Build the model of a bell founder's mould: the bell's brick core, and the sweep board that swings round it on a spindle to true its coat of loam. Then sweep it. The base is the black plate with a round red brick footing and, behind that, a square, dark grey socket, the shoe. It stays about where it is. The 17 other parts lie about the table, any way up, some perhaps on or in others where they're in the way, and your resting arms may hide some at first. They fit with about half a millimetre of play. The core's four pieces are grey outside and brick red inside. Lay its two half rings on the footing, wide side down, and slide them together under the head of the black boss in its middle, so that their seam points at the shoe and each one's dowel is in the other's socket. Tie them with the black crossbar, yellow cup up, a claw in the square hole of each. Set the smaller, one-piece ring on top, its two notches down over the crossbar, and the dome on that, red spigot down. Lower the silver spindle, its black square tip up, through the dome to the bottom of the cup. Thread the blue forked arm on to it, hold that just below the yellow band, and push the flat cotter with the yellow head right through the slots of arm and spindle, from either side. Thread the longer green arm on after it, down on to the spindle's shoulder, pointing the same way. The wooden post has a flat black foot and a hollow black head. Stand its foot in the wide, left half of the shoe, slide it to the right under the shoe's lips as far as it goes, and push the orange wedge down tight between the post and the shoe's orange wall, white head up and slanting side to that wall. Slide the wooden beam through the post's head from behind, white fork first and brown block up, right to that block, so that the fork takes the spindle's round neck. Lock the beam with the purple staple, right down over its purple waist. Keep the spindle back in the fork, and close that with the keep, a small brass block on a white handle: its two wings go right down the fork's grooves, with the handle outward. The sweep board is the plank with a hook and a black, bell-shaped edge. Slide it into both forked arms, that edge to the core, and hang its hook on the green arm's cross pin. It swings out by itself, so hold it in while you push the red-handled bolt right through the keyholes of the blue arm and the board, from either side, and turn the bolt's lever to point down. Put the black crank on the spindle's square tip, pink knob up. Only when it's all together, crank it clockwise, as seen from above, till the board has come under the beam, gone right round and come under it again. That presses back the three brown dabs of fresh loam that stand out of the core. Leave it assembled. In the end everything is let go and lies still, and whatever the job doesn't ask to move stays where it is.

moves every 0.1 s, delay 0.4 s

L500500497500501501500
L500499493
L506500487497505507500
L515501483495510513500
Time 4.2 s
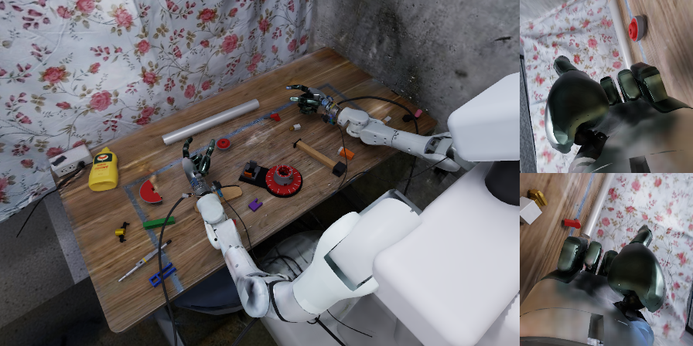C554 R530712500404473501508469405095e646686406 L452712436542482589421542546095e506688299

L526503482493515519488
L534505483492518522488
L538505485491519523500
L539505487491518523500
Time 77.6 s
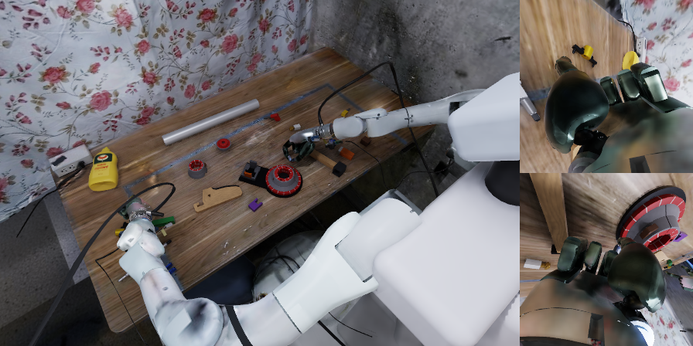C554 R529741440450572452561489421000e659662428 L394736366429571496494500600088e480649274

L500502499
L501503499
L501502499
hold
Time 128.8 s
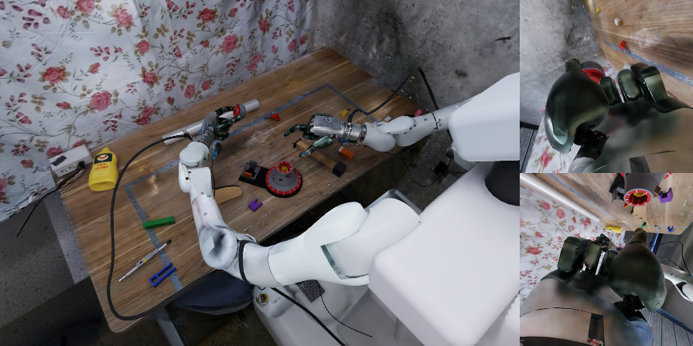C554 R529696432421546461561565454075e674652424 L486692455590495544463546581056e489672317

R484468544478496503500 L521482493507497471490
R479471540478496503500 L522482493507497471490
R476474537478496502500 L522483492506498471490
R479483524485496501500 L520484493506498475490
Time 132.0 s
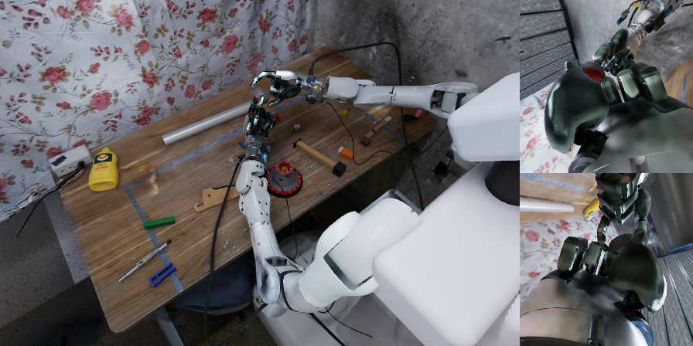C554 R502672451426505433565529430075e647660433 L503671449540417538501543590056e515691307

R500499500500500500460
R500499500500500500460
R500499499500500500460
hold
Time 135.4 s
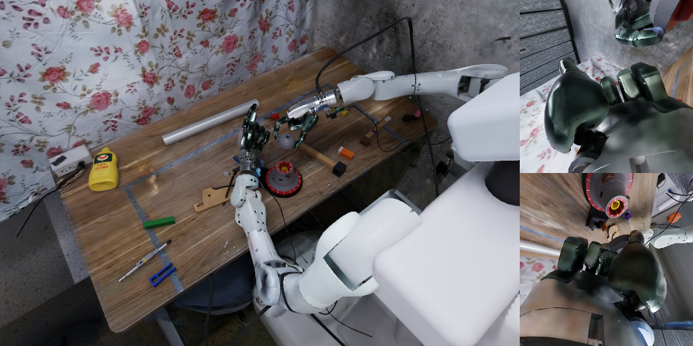C554 R525709426469567433592505462057e659648435 L498682444540417539501542591075e515692307

R498513501e495510497
R498507499
R499502501
hold
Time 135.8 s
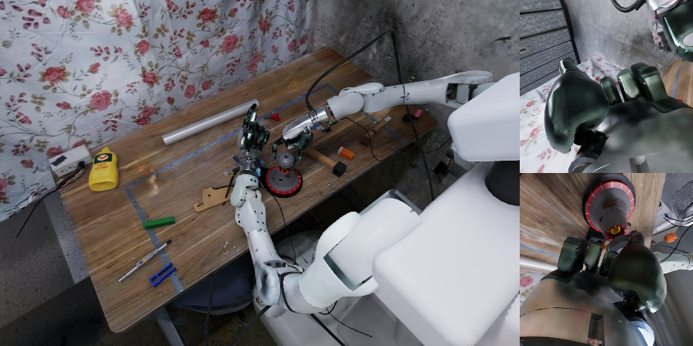C554 R524721423476571434594500465057e655653435 L498682444540417539501542591075e515691307

hold
hold
R499501500501499501490
R498502500
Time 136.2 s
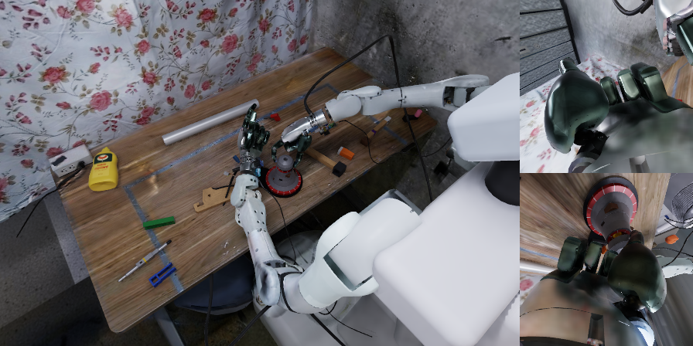C554 R524722423476571434594499465057e654655434 L498682444540417539501542591075e515691307

R499505499
R500507499
R501508499
R500506499
R500506499
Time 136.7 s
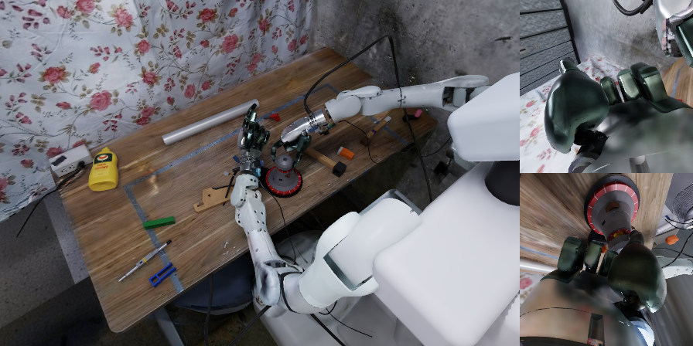C554 R523723424476572435594501466057e654655434 L498682444540417539501542591075e515691307

R500507499
R501507499
R501506499
R500503500
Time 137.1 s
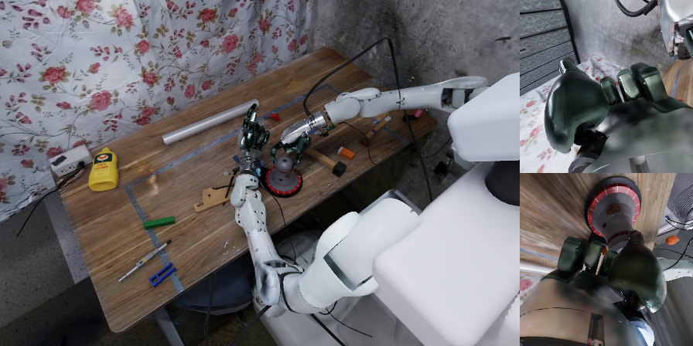C554 R523725424476572435594501466057e653656434 L498682444540417539501542591075e515691307

R500502500
hold
hold
hold
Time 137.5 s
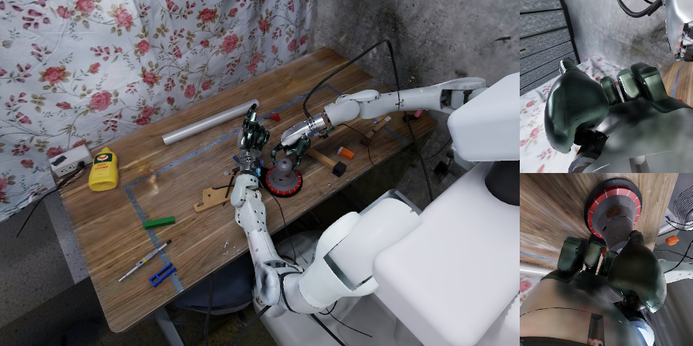C554 R524726423476572435594501466057e653656434 L498682444540417539501542591075e515691307

hold
hold
R500501500500500500518
R500501500500500500518
R500501500500500500515
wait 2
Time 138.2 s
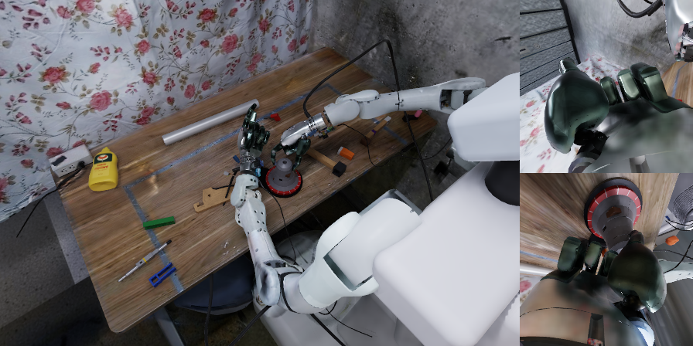C554 R523727423476572435594501466061e653657434 L498682444540417539501542591075e515691307

hold
hold
R502494505
R504488510
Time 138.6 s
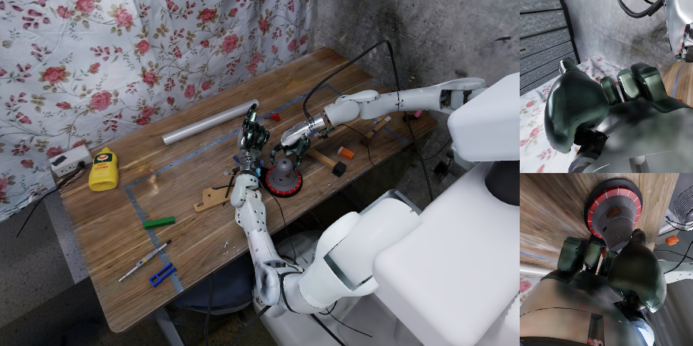C554 R524727423476572435594501466068e653656434 L498682444540417539501542591075e515691307

R507480519
R508474524
R505482517 L494505494499501504500
R501493508 L489509488498502507500
L477515478494503514500
L471518470492504521500
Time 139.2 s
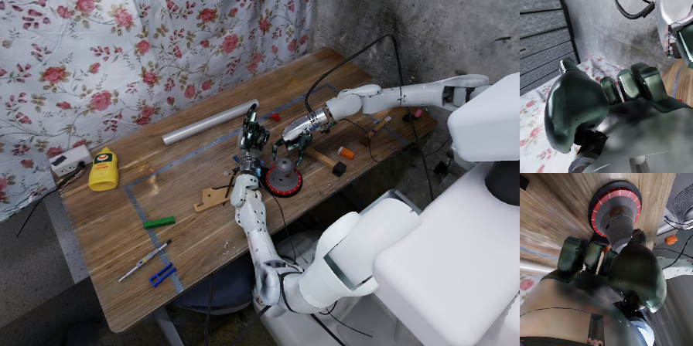C554 R526721428476571434594500466068e654654435 L498682444540417539501542591075e514691306

L463518463490504526460
L463518462490504528460
L463517462490505528481
L464516462489505528500
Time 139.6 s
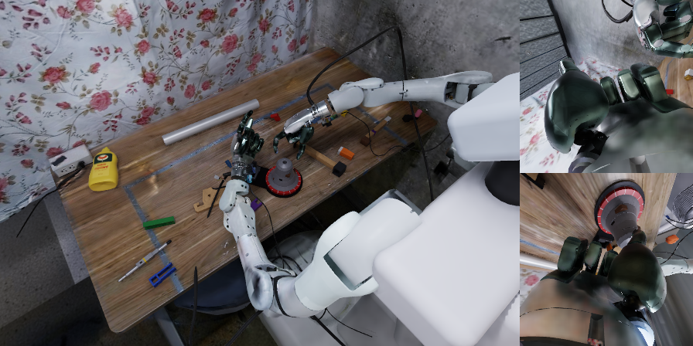C554 R526719431475572435594501466068e655652435 L492687436556429542496548588075e506687301

L463515463489504529500
L464514463490505529500
L466514463490505528500
L465515463490505528500
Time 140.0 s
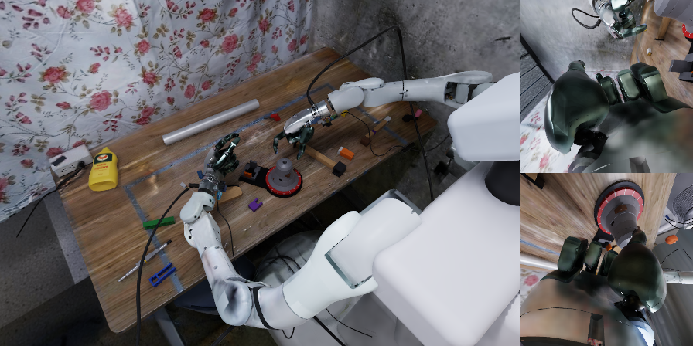C554 R526719430476572435594501466068e655652435 L478695421581463545482556580034e493676292

L467516463489505528500
L467515464489505528500
L468515464490505528500
L469515464490505527500
